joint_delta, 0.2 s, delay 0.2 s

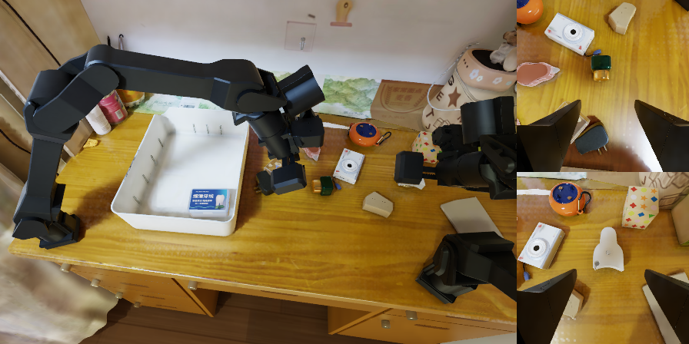R joints -41 40 27 -45 6 9, 198 -382 95, 55 -1 -84, -1 -100 0, 82. L joints -2 126 107 -45 6 11, 172 -102 100, 5 -45 -89, -99 -14 1, 64. Camera -186 -62 566, 59 8 -81, 13 -99 0

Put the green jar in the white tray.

R500500500500500500501 L496578588522493494501
